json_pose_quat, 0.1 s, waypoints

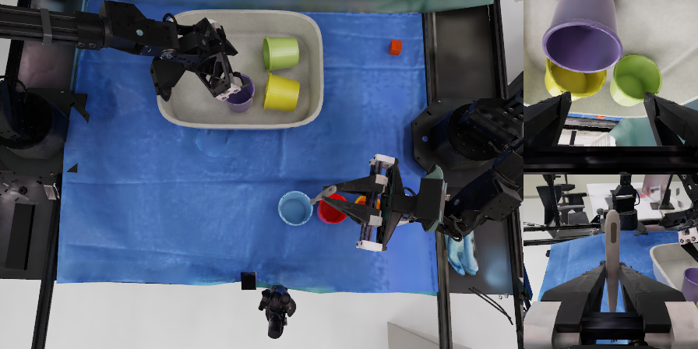R -159 -138 244, 18 98 -2, 98 -18 1, 10. L 123 28 120, 20 -50 -84, 94 35 1, 68. Camera -270 -28 896, 21 0 -98, 2 -100 0
{"right": {"position": [-0.159, -0.138, 0.244], "rotation": [0.448, -0.546, -0.458, -0.540], "gripper": 0.010}, "left": {"position": [0.123, 0.028, 0.120], "rotation": [0.234, 0.549, 0.787, -0.157], "gripper": 0.068}}

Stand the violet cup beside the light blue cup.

{"right": {"rotation": [0.451, -0.544, -0.458, -0.539], "gripper": 0.000}, "left": {"position": [0.125, 0.028, 0.120], "rotation": [0.234, 0.549, 0.787, -0.156], "gripper": 0.069}}
